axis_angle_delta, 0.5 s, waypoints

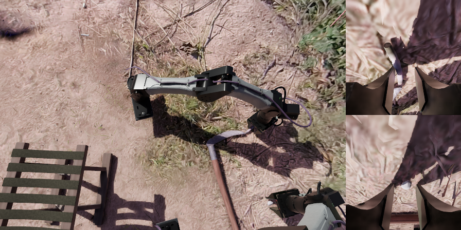R 439 -262 23, 1 -1 -100, -6 -100 1, 36. L 492 58 12, 20 -11 -97, 34 -93 17, 33. Camera 58 -67 881, 8 32 -95, 97 -24 0

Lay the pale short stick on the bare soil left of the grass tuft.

right position: -0.2 -0.1 -0.9; rotation: 1.00 0.02 -0.03 1.3; gripper: 2.3
left position: 0.1 -0.1 0.2; rotation: 0.35 -0.94 -0.01 0.8; gripper: 2.2
